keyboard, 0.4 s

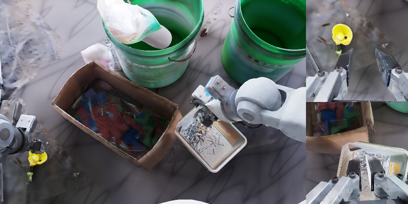R 126 983 281, -35 93 14, 56 10 82, 10. L -344 1010 186, 3 100 6, 99 -2 -12, 33. Camera 1188, 0 95 32, 100 0 0

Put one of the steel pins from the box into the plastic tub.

R> a50 f4 w4 e7 l3 L> a30 f29 s18 k1 q3 j1 x1
